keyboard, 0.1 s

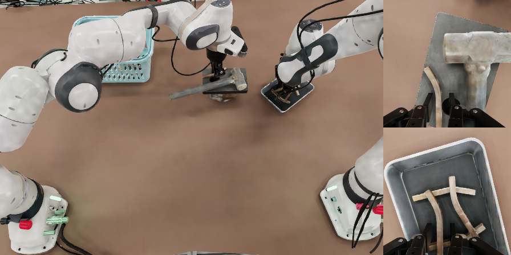R 363 1049 702, 0 100 0, 39 0 -92, 29. L 87 965 718, 4 100 0, 26 -1 -96, 28. Camera 1071, -1 89 45, 100 1 0

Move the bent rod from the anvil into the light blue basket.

R> a1 s2 x1 L> x1
